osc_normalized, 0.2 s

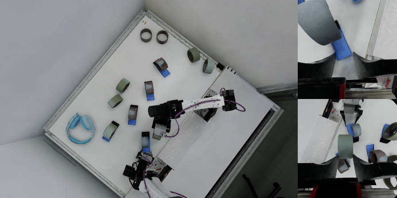R 174 24 186, -30 71 -64, 93 38 -1, 48. L 125 218 23, 25 -78 -57, -95 -30 -1, 59. Camera 292 -6 1184, 4 -6 -100, -78 -62 1

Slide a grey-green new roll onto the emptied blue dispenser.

[-0.088, 0.066, -0.070, -0.008, -0.012, 0.094, 0.35, 0.000, 0.000, 0.000, 0.000, 0.000, 0.000, 0.36]
